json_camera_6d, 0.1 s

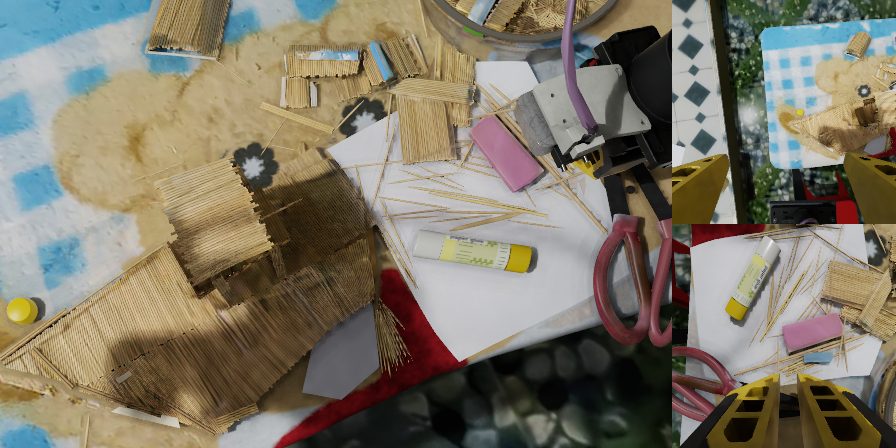R 195 -63 721, -38 36 85, -38 -90 21, 13. L -290 69 447, -12 -23 96, 96 -28 6, 94. Camera 756, 0 -21 -98
{"right": {"position": [0.195, -0.063, 0.721], "rotation": [-0.844, 0.246, -0.477, -0.379, -0.902, 0.207], "gripper": 0.013}, "left": {"position": [-0.290, 0.069, 0.447], "rotation": [-0.254, -0.932, -0.257, 0.959, -0.277, 0.057], "gripper": 0.094}}

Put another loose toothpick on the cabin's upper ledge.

{"right": {"position": [0.205, -0.055, 0.730], "rotation": [-0.855, 0.261, -0.448, -0.387, -0.897, 0.214], "gripper": 0.014}, "left": {"position": [-0.290, 0.069, 0.447], "rotation": [-0.254, -0.932, -0.257, 0.959, -0.277, 0.056], "gripper": 0.094}}
